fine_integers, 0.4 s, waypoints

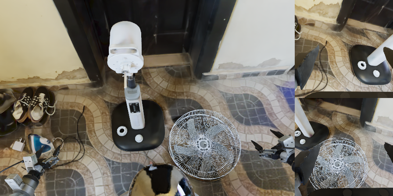R 304 -440 581, 76 34 -56, 41 -91 0, 92. L 357 466 445, 87 -22 -44, -7 -94 32, 92. Camera 45 19 1564, 43 -1 -91, -7 -100 -2
30434,-43973,58095,-25513,-5432,-13628,9220,35687,46561,44498,24265,1439,14371,9220

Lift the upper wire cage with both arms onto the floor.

30434,-43973,58095,-25513,-5432,-13628,9220,40614,39119,32956,23274,4505,12787,9220
